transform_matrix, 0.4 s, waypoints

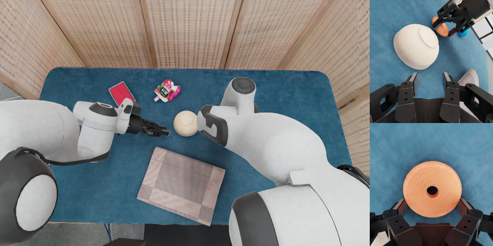R 592 -149 18, 1 0 -100, -60 -80 0, 80. L 527 104 67, 5 -84 -53, -59 -46 67, 39. Camera 249 -6 873, 37 3 -93, 8 -100 0
right matrix: 0.803 -0.596 0.007 0.592 -0.596 -0.803 -0.002 -0.149 0.006 -0.003 -1.000 0.018; gripper: 0.080
left matrix: 0.807 -0.588 0.053 0.527 -0.279 -0.459 -0.843 0.104 0.520 0.666 -0.535 0.067; gripper: 0.039

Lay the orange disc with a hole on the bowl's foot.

right matrix: 0.804 -0.594 0.004 0.584 -0.594 -0.804 -0.004 -0.090 0.006 0.000 -1.000 0.090; gripper: 0.040
left matrix: 0.875 -0.475 0.099 0.518 -0.273 -0.650 -0.709 0.203 0.401 0.593 -0.698 0.072; gripper: 0.085
